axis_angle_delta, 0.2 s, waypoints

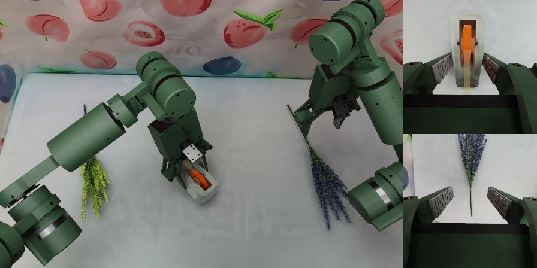R 458 -280 121, -7 -5 -100, -16 99 -4, 70. L 398 24 49, -22 -16 -96, -59 81 0, 57. Camera 59 38 921, 46 -5 -89, -10 -99 0

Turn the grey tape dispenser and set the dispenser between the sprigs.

right position: 0.0 0.0 0.0; rotation: -0.11 -0.88 0.46 0.1; gripper: 7.2
left position: -0.6 -0.1 0.0; rotation: 0.00 0.00 -1.00 9.5; gripper: 1.6
